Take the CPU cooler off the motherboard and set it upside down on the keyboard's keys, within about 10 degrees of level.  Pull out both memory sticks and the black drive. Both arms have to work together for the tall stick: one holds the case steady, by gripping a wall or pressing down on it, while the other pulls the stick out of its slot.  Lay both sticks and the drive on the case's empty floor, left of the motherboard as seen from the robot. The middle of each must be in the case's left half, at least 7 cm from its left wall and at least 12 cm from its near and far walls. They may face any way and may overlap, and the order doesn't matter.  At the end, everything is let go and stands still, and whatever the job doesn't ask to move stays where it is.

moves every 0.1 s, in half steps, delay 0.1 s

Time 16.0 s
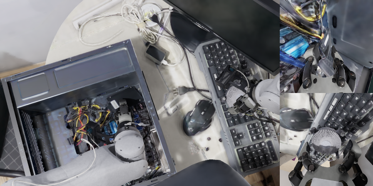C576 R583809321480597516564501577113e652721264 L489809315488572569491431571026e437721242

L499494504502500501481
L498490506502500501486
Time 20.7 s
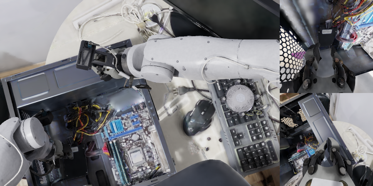C576 R469766335427567514519500598000e583686309 L447801274526595486593479529030e417687226

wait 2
R501518504499498502500 L493472504
R501534509 L485444508
R506540508 L525448508507500511500
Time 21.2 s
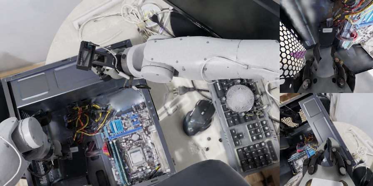C576 R468767335426566513518500598000e583687310 L445798274526595485593479529030e417685225

R506532506 L569466500512498521500
R503522503 L614484489514502523492
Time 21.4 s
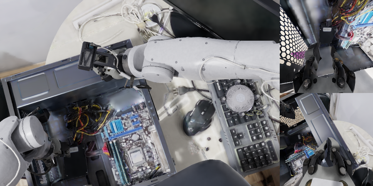C576 R469771336426566513518500598000e582689310 L448794275520597489594484531030e417682224

R503516503 L625496488517502526492
R502514501e488492498 L627504482514504523492
